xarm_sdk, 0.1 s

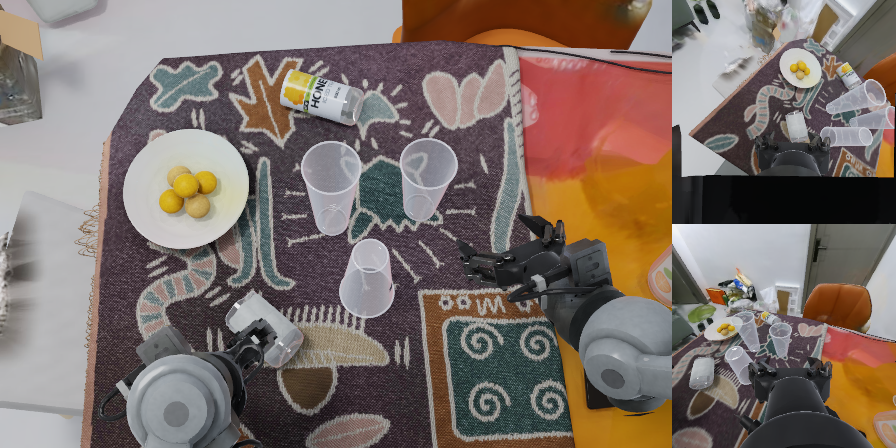R 518 -208 168, 71 24 -66, 31 -95 -1, 89. L 402 127 119, 44 -7 -89, 48 -82 31, 84. Camera 114 26 1143, 40 -4 -91, -9 -100 0
right.set_servo_cartesian([517.6, -207.9, 168.1, -179.3, -48.7, 17.7])
right.set_gripper_position(850)
left.set_servo_cartesian([402.5, 126.9, 118.9, 161.0, -19.2, 37.0])
left.set_gripper_position(798)

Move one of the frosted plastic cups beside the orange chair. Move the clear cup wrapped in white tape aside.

right.set_servo_cartesian([567.2, -174.9, 148.5, -179.7, -48.0, 19.4])
left.set_servo_cartesian([424.8, 112.3, 101.2, 161.5, -11.9, 42.7])
left.set_gripper_position(794)
